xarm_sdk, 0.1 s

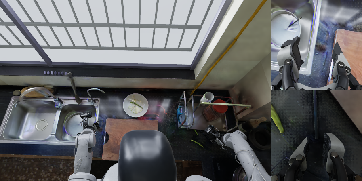R 313 -533 233, 19 17 -97, 69 -72 1, 26. L 385 329 340, 64 10 -76, 15 -99 0, 59. Camera 70 14 1516, 44 2 -90, 3 -100 -1
right.set_servo_cartesian([312.8, -533.2, 232.8, 179.6, -14.6, 44.0])
right.set_gripper_position(181)
left.set_servo_cartesian([385.3, 329.4, 340.3, -179.9, -40.3, 8.7])
left.set_gripper_position(416)

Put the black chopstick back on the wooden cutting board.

right.set_servo_cartesian([310.4, -534.7, 231.6, 179.7, -14.4, 43.8])
right.set_gripper_position(186)
left.set_servo_cartesian([385.3, 329.5, 340.2, -180.0, -40.3, 8.7])
left.set_gripper_position(422)
